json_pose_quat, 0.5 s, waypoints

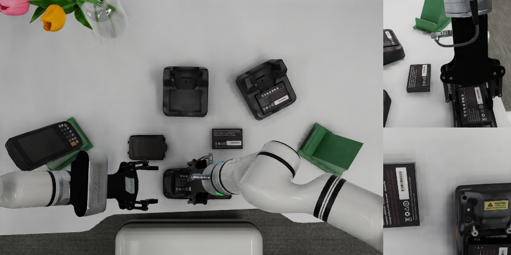R 263 -2 42, -8 35 -93, -100 2 9, 46. L 264 78 89, -3 -71 -70, -100 4 0, 60. Camera 296 -4 878, 10 -1 -99, -3 -100 0
{"right": {"position": [0.263, -0.002, 0.042], "rotation": [0.095, -0.682, 0.708, 0.155], "gripper": 0.046}, "left": {"position": [0.264, 0.078, 0.089], "rotation": [0.278, 0.641, -0.664, 0.267], "gripper": 0.060}}

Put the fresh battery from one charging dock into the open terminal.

{"right": {"position": [0.265, -0.002, 0.039], "rotation": [0.107, -0.683, 0.706, 0.150], "gripper": 0.000}, "left": {"gripper": 0.061}}
